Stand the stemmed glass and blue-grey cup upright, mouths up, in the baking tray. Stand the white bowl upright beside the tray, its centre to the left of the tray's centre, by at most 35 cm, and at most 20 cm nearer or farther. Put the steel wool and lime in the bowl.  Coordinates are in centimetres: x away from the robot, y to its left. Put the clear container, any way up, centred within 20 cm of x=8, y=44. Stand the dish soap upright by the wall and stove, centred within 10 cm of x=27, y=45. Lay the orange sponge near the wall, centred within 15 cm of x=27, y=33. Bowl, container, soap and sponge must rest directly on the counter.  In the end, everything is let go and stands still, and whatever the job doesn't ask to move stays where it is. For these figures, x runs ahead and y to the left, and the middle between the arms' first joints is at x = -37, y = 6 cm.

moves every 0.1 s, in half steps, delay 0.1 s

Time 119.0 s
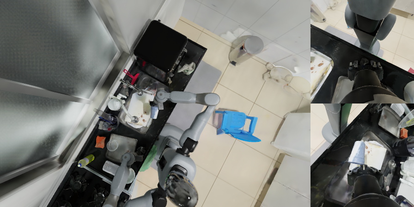C586 R491844270470592476406467493005e603755277 L477863164536593498495500400063e424752088

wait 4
L500498500
L500498500500500500460
L500498500500500500460
L500500500500500500460
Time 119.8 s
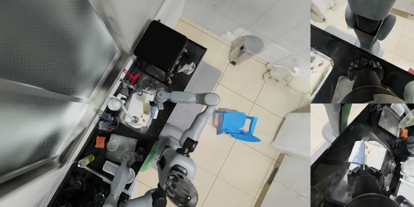C586 R491844270470592476406467493005e603755277 L477863164536593498495500400045e424752088

L500502500500500500464
L499502498500500500464
L499502498500500500464
R488488474503488508494 L500486500
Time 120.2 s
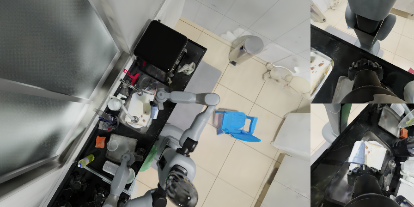C586 R491844270470592476406467493005e603755277 L477863164536593498495500400037e424752088

R477476449508474514494 L499472498
R483480458506480511494 L500476500
R481480457505480514494 L500470500
R475476446508474517494 L501458494
